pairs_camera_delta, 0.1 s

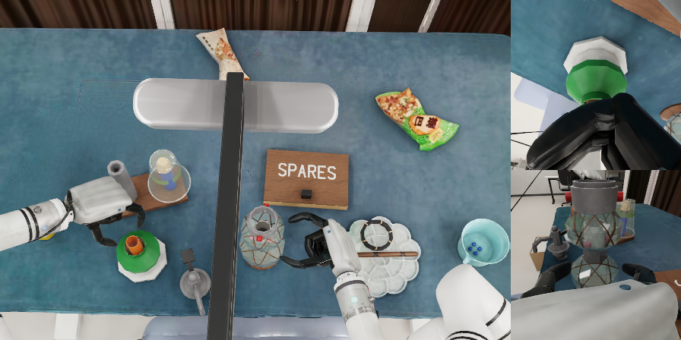R 65 137 1147, -94 -8 33, 22 -89 40, 69, tips -1 87 133, -12 147 148, -18 70 92, -34 75 80, -51 77 69. L -252 123 1144, 32 71 63, 77 -58 27, 51, tips 0 91 126, 16 135 147, 20 69 88, 37 74 78, 53 77 69. Camera 1209, 0 -42 -91

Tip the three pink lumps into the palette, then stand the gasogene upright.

R: position x=-3 y=+0 z=+1 rotation rx=+0.0 ry=-0.6 rz=-0.7 grip=-3 index index_x=+0 index_y=+0 index_z=+0 | L: position x=+0 y=+0 z=+0 grip=+6 thumb thumb_x=+0 thumb_y=+0 thumb_z=+0 index index_x=+0 index_y=-1 index_z=+0
